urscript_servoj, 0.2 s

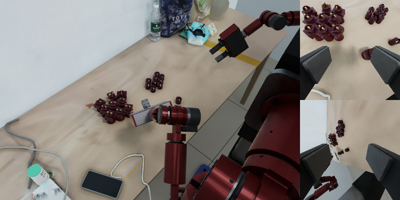R joints 109 -42 48 111 64 -39 -105, 363 -315 145, 45 67 -59, -40 -44 -81, 58. L joints -93 -95 146 -114 14 84 -24, 432 152 119, 52 -35 -78, -50 -86 5, 67. Camera 77 584 895, 38 -50 -78, -79 -61 0
servoj([1.8980, -0.7411, 0.8295, 1.9432, 1.1147, -0.6725, -1.8395]) # right
rq_move(65) # right
servoj([-1.6152, -1.6605, 2.5477, -1.9962, 0.2511, 1.4627, -0.4206]) # left
rq_move(36) # left

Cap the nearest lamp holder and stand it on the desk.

servoj([2.1244, -0.8389, 0.7896, 1.7931, 1.3476, -0.8832, -1.6953]) # right
rq_move(71) # right
servoj([-1.6376, -1.5222, 2.4601, -2.0035, -0.0484, 1.2687, -0.1640]) # left
rq_move(40) # left
